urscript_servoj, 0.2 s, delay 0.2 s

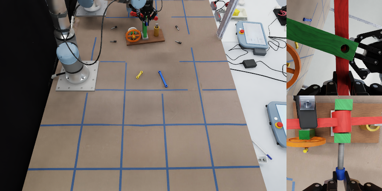R joints 109 -83 103 -110 -94 -81, 457 -97 199, 0 -7 -100, 99 15 -1, 15. L joints -88 -132 -131 84 10 -111, 396 -10 208, 22 -98 1, 34 8 94, 20. Camera 426 -1138 1018, 0 51 -86, 100 -1 0
servoj([1.9044, -1.4467, 1.7900, -1.9117, -1.6347, -1.4102]) # right
rq_move(211) # right
servoj([-1.5367, -2.3010, -2.2851, 1.4578, 0.1796, -1.9401]) # left
rq_move(198) # left

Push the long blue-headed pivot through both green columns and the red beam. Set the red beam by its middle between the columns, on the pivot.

servoj([1.9003, -1.4497, 1.7943, -1.9144, -1.6292, -1.4087]) # right
rq_move(254) # right
servoj([-1.5375, -2.3010, -2.2851, 1.4567, 0.1803, -1.9393]) # left
rq_move(245) # left
